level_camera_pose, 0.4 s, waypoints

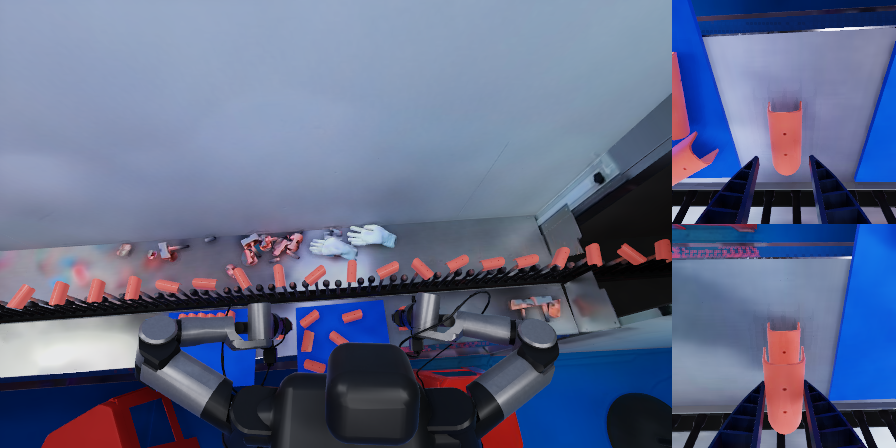R 238 1223 240, -1 99 16, -100 0 -8, 30. L -220 1230 206, 0 99 15, -100 1 -7, 42. Camera 1291, -1 89 45, 100 1 0
R560806310499599516400500492030 L445808302500599515400501493042

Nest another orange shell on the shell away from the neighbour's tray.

R559806310499599516400500492020 L458808305505599516406499533042
